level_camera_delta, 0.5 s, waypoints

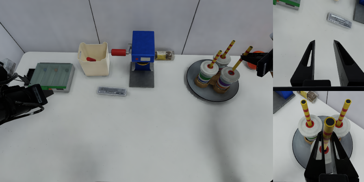R 363 441 392, -54 50 68, 78 -1 62, 10. L -263 439 245, 19 73 65, 92 -36 14, 29. Camera 656, 0 86 50, 100 0 0

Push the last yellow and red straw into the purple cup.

R502500500501500500490 L430503488523504524501
